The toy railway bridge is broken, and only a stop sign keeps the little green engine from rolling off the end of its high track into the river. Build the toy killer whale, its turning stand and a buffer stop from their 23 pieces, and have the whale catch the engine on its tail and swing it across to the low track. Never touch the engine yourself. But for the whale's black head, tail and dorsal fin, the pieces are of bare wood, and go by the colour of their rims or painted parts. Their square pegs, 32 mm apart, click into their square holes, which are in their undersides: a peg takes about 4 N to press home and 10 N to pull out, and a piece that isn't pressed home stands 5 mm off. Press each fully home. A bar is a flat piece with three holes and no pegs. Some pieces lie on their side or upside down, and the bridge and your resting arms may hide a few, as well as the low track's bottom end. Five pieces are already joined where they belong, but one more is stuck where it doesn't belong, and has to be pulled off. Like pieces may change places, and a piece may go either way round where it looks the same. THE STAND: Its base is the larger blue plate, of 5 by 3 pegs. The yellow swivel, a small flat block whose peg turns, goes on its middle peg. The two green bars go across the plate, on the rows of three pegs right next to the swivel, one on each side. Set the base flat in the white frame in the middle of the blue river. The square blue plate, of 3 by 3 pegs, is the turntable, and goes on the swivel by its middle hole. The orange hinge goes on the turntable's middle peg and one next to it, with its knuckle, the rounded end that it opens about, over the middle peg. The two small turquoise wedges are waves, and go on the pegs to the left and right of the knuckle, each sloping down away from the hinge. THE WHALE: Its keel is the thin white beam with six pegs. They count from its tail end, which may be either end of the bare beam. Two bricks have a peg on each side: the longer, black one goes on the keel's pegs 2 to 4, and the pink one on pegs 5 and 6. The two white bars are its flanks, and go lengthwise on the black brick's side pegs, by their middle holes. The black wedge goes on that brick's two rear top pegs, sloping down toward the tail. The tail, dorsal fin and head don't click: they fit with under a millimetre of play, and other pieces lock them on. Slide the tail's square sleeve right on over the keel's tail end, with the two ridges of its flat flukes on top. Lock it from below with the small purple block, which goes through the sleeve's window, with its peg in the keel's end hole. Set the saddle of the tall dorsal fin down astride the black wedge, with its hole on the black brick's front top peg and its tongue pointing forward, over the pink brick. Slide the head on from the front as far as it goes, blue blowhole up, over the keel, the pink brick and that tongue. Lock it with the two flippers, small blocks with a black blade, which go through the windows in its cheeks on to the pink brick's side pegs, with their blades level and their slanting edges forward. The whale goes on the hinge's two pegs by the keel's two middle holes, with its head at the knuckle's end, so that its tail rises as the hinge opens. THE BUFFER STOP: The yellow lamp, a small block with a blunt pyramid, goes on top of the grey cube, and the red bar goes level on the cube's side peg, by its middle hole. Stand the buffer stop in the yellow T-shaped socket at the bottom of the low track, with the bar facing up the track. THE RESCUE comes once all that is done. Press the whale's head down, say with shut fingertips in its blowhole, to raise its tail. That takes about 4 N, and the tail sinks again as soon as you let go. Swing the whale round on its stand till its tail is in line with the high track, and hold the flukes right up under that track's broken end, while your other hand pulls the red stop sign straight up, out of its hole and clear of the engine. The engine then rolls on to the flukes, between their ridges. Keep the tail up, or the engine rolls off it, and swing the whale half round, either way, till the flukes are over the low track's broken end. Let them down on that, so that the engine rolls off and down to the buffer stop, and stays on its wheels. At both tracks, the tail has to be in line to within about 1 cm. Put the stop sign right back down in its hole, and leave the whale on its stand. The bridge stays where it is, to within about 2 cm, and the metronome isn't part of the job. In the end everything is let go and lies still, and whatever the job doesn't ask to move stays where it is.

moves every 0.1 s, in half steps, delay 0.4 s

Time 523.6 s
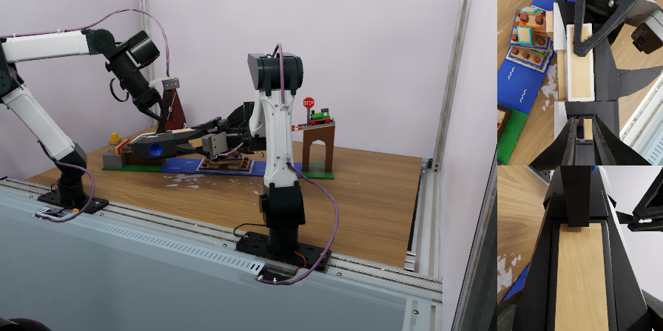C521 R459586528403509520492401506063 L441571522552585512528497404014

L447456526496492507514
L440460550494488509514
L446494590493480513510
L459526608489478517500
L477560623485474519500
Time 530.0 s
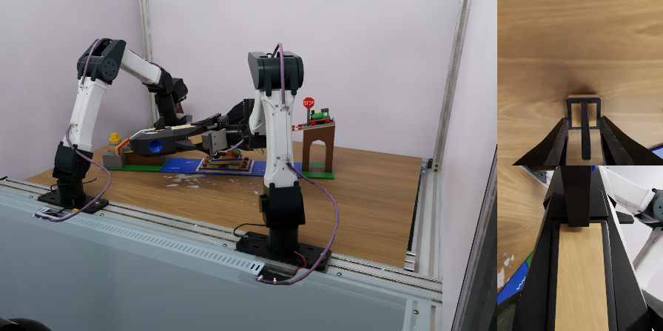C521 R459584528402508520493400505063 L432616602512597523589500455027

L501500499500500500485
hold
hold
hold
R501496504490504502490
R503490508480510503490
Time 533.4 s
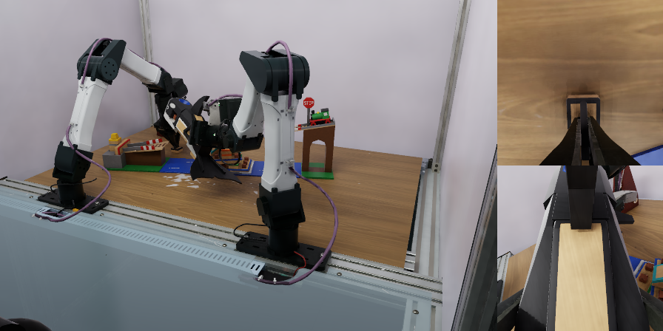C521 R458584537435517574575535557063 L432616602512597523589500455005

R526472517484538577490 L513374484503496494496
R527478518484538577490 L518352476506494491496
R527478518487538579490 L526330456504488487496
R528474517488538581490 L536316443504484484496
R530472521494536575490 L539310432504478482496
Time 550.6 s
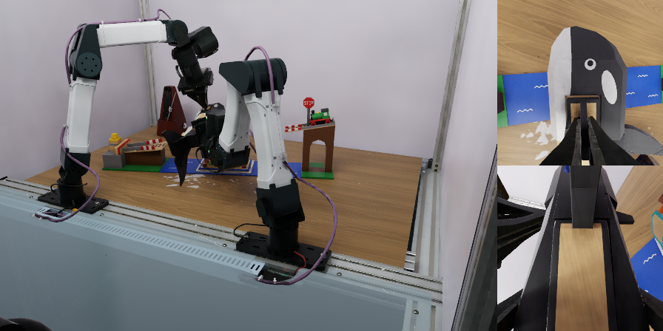C521 R463584547467499594523597509063 L464571566525590535597479485005

R487348476554490525490 L496544493465506510495
R486348475555490523490 L491546486477502509495
R486346475555490523490 L493544479490498507495
R496428482528494511490 L496520482506494500495
R504506493500500500490 L498492487520492494495
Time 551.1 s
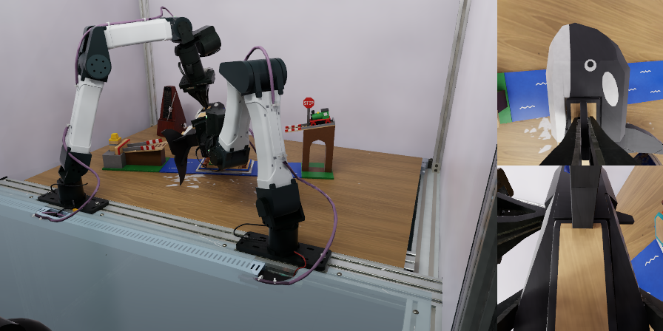C521 R463584547467499594522597509063 L465571567522593528597481484005

R510504496 L503486491517494494495
R513508496 L506488494510496496495
R513510496 L508498497
R513514496 L508506497
R513514496 L508506497
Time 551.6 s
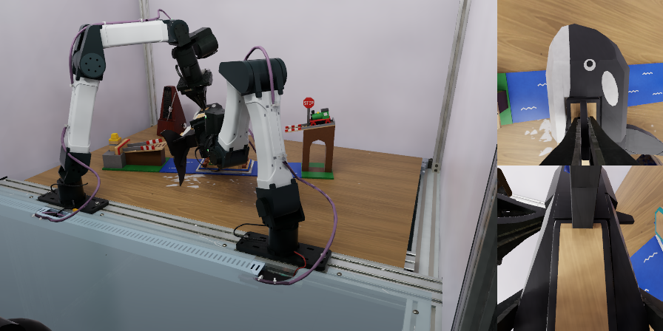C521 R462584547466500594524597508063 L463572567523592531597481485005

R514514497 L508506497
R513514496 L508506497
R511514497 L508506497
R511514497 L507506496
R510514496 L506506497
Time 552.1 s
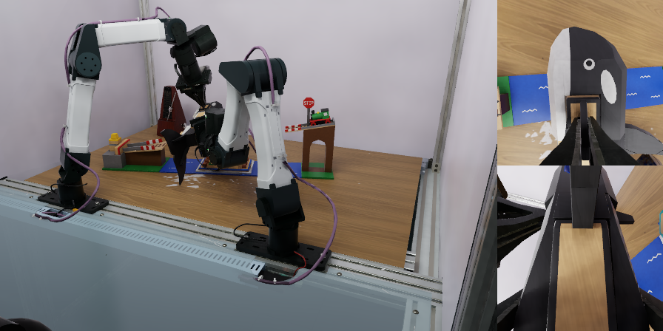C521 R462583547465499594523597510063 L463570566524590536597481485005

R508514497 L506506497
R506512497 L503504500
R506510500 L501504501
R504510501
R504510501
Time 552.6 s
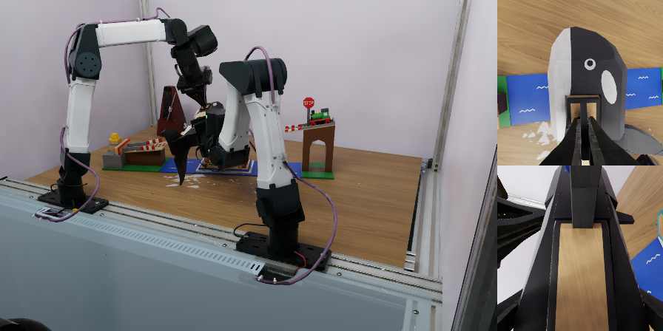C521 R463583547466498594523597510063 L464570566524590536597480485005

R504510501
R504510501
R501508501
R501506501
hold
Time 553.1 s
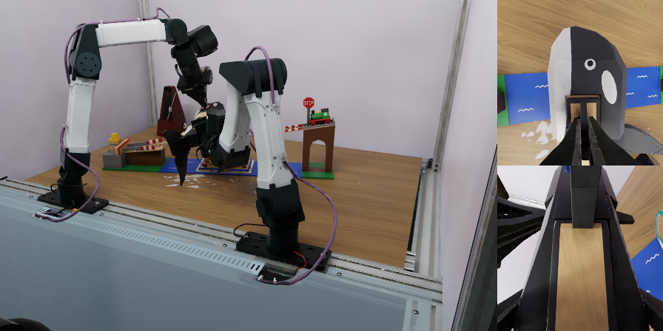C521 R463584547466498594523597510063 L464570566525590536597479485005

hold
L499496499
L499496499500502500514
L499496499500502500508
L499496499500502500507
L493500496
L491500494
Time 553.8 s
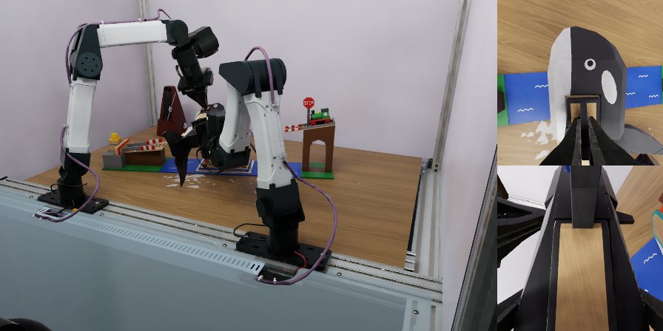C521 R463584547466499594522597509063 L464571566524590535597480485005

L491500494
L491500494
L489488492
L486478486
L483468483
L481466482
L479466479
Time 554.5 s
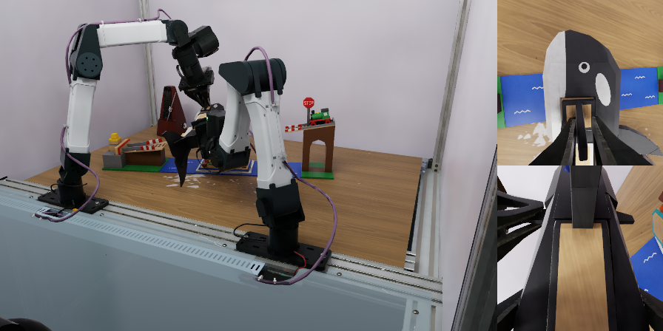C521 R463585547466499594522597509063 L465571566526590535596478485014

L477466478
L474464475496500501500
L471460475494502497500
L467464479486508480540
L464460482480514463540
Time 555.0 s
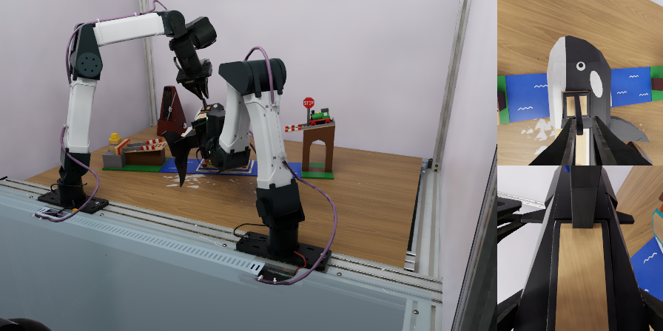C521 R463584547466499594522597510063 L464564565527589536596477484014

R509484508500502500490 L459458491475522445540
R517466517500502503490 L463458500475526431534
R535436501502508518490 L479466505474534421528
R551398482506512534490 L496472504472540414513
R564358451513520558490 L504476504474542415500
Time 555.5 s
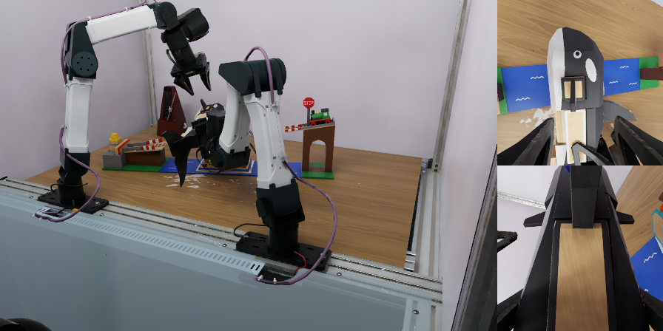C521 R463585547466499594522597509063 L461559562536589528593468483055

R575344426518528573490 L509472503476542415500
R542372446512532579490 L517468497482540421500
R500404475508530578490 L523468494485538427500
R462450516501526565490 L535476487491532444500
R450470543501522554490 L544488484494524458500
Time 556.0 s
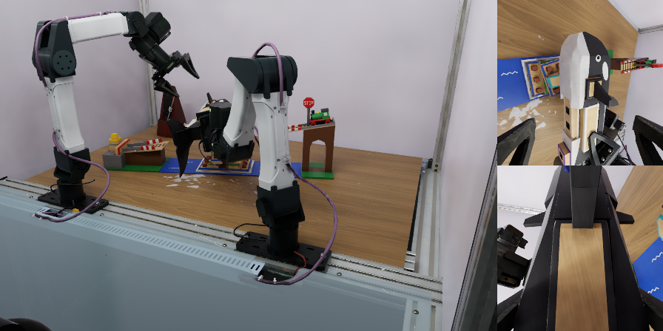C521 R468575543470496595510599507063 L452557567571570508570430486085

R460478550502520541490 L535498487495516473500
R472478543505516532490 L524502490494510483500
R489474526506512523490 L514502491494508489500
R499468513507508518490 L507506493494506492500
R503468506509504514490 L504510490491506494500
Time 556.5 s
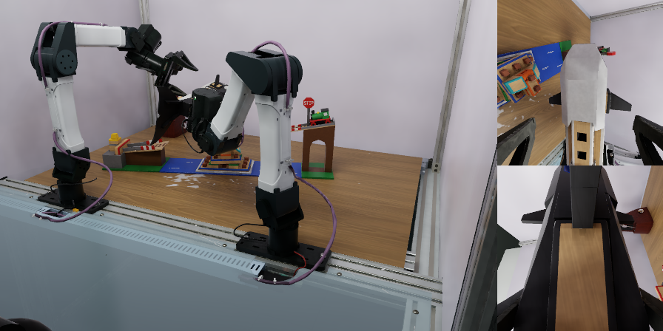C521 R463563541488485598476596512063 L455554568590543492542411484085

R501470504507502510490 L503512491490504496500
R499472504507500510490 L503512491491504497500
R497474506507500507490 L501508496494502497500
R496476504506500506490 L500504497
R497484503
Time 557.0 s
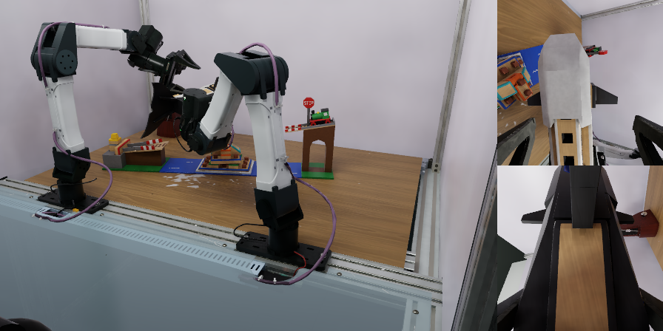C521 R461563545496485599469594513063 L457553568592538490536409482085

R499496501
hold
R500506500
R500504500
R500504500
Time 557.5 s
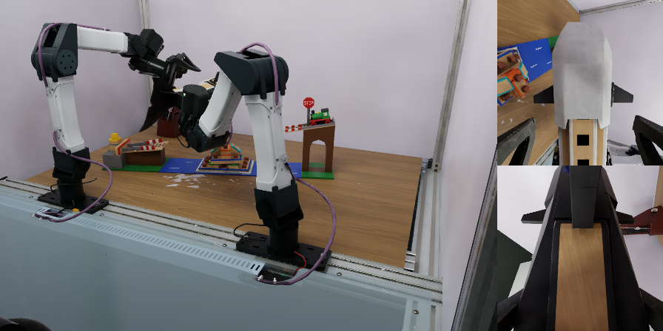C521 R461559545497481598465592517063 L457555567592537487535407485085

R500504500
R500504500
R500504500
R500504500
R500504500
R500504500
R500504500
R500504500
R500504500
R500504500
R500504500 L513502498501500501500
R500504500 L527506498503502503500
L538512498
L541516501
L535518509
L531524517501494504500
L527524518501494504500
L526524519501494504500
L526522517
